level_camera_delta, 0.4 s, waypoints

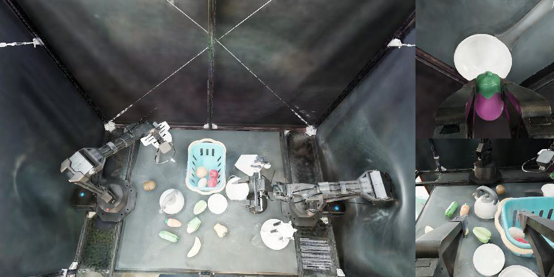R 110 972 210, -98 19 2, 2 0 100, 62. L -255 1126 529, 0 98 21, -78 13 -61, 24. Camera 1241, 0 91 42, 100 0 0

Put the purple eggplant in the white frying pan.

R500500499500500500501 L498507507494511510476
